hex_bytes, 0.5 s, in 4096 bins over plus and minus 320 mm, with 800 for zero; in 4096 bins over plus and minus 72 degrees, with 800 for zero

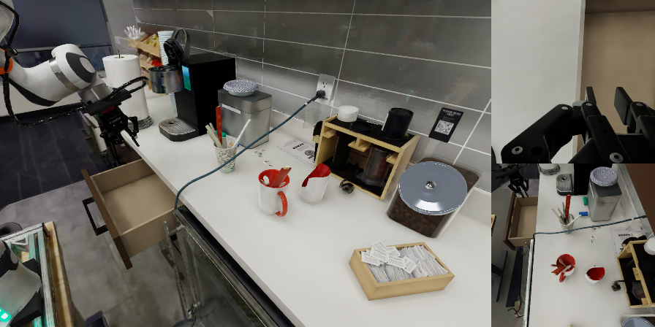R -405 423 754, 42 90 -11, -71 25 -66, 26. Camera 722, 0 55 83, 100 -1 0

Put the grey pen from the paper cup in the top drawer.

9C04F77DA7817EE7CEB5E
